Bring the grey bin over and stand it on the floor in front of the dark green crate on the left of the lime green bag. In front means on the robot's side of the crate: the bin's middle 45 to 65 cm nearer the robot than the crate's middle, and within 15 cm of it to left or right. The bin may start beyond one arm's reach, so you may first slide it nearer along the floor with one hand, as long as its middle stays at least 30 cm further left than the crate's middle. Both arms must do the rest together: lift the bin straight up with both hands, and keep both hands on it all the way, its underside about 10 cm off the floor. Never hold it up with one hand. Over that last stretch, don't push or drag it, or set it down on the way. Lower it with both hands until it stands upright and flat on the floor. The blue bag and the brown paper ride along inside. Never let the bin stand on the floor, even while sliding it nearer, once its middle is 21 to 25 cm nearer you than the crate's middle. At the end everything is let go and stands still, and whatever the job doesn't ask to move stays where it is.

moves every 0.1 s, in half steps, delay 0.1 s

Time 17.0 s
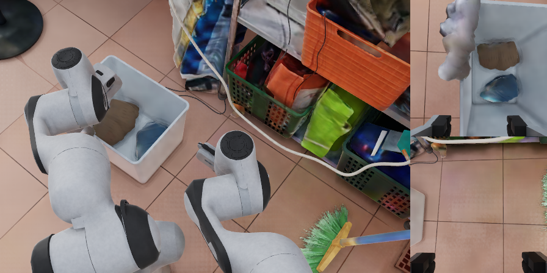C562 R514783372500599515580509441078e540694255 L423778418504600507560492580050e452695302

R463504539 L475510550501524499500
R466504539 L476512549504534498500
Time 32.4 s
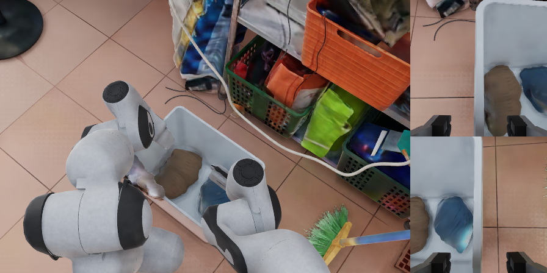C562 R523805366501599515579509439050e544694260 L457805418520597512577491437050e447693312

R500428492 L493426493
R501430493 L494428495
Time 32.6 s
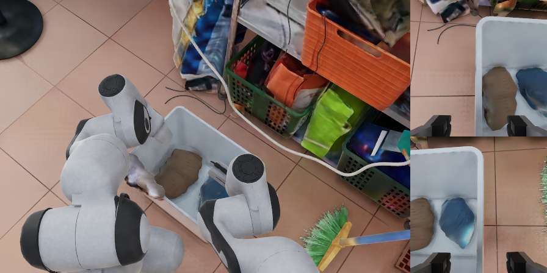C562 R522797365501599516579509439050e541693254 L457797417521597512577491437050e447694306

R503444494 L494440495
R500454494 L494452495
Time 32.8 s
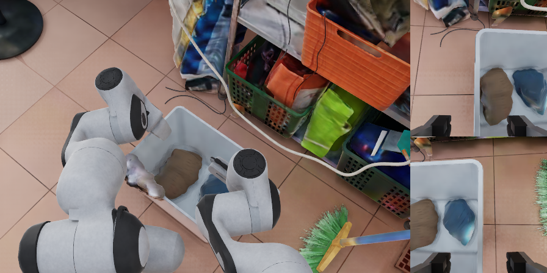C562 R522790365501599515579509439050e540693249 L456790417521597512577491437050e446696301

R500480497 L496478496
R501496499 L497494497
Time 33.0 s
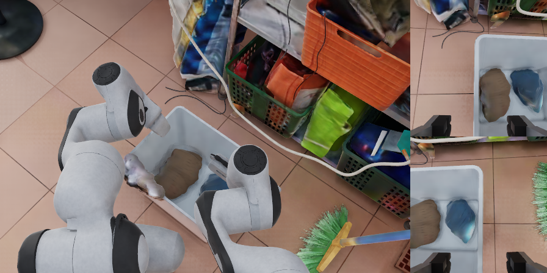C562 R522786365501599515579509439050e539693247 L456786417521597511577491437050e446696298

R501506499
R500504500
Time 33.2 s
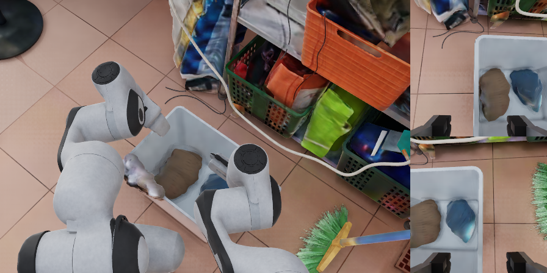C562 R522785364501599515579508439050e539693246 L456786417521597511577491437050e446697298

hold
hold
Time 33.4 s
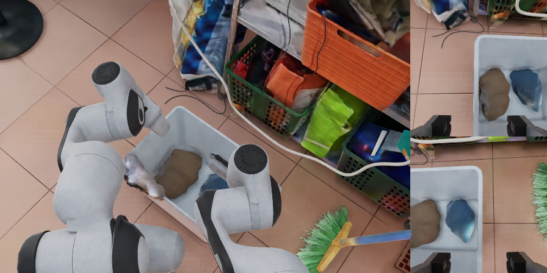C562 R522785364501599515579508439050e539693247 L456786416520597511577491437050e446697298

hold
hold
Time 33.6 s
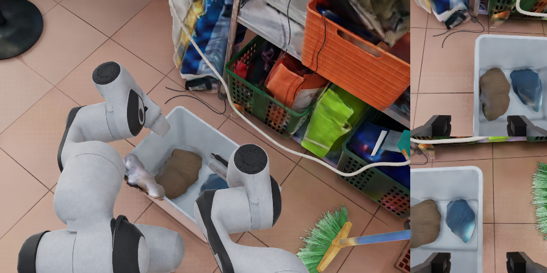C562 R522785364501599515579508439050e539693247 L456786416520597511577491437050e446697298

hold
hold
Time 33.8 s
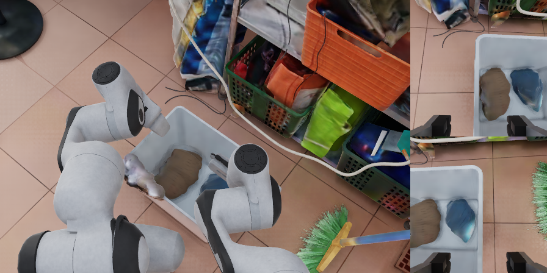C562 R522786364501599515579509439050e539693247 L456786416520597511578491437050e446697298

hold
hold
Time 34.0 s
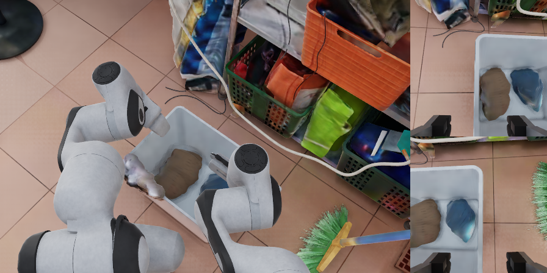C562 R522786365501599515579509439050e539693247 L456786416520597511578491437050e447697298

hold
hold
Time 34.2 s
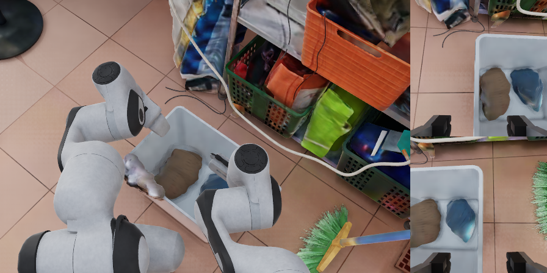C562 R522786365501599515579509439050e539693247 L456786416520597511578491438050e447697298

hold
hold
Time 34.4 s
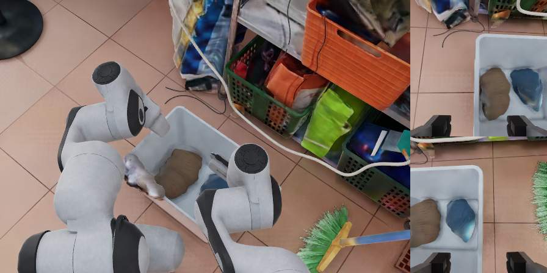C562 R522786365500599515579509439050e539693247 L456786416520597511578491438050e447697298

hold
hold
